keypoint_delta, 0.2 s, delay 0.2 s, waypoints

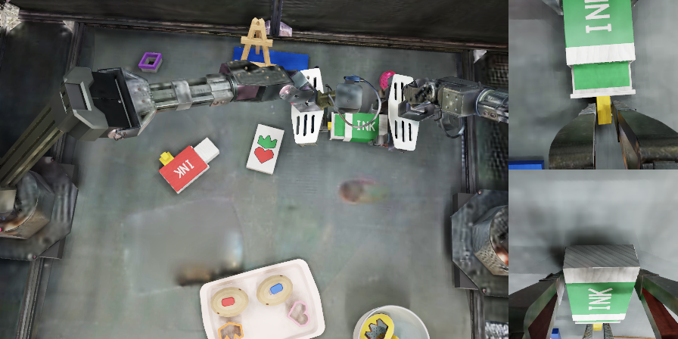R 262 999 353, -27 96 2, -7 0 -100, 56. L 160 998 361, 49 87 -4, -8 0 -100, 12. Camera 1015, 1 97 25, 100 -1 0

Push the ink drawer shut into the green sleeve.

R501504498500500457506500539 L526500498503498513501498489
